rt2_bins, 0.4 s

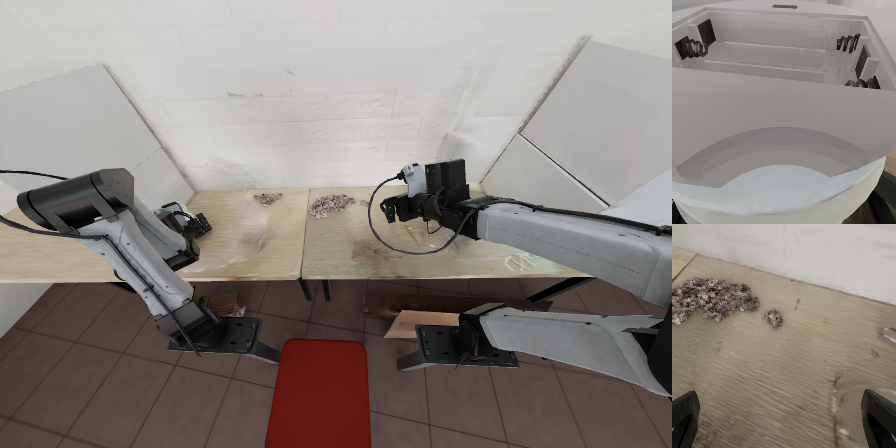R 338 -166 151, 73 33 -60, 41 -91 0, 98. L 336 552 26, 74 56 -36, 60 -80 -1, 97. Camera -87 -13 569, 63 4 -78, 4 -100 -2

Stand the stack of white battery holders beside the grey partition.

0 128 128 128 128 128 128 0 104 109 173 118 141 127 1
